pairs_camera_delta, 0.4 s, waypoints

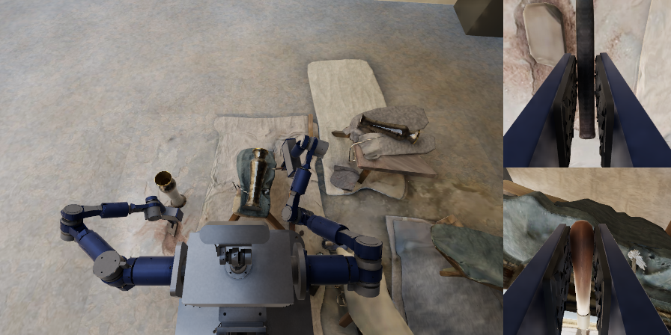R 160 0 1274, -14 32 94, 16 94 -30, 11. L -416 285 1384, 4 47 88, 99 10 -10, 9. Camera 1502, -1 -50 -87

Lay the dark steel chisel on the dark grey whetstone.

R: position x=-97 y=-34 z=-21 rotation rx=+1.0 ry=-9.0 rz=+8.5 grip=-11 | L: position x=-48 y=+46 z=+76 rotation rx=+0.1 ry=-2.4 rz=-2.1 grip=-9
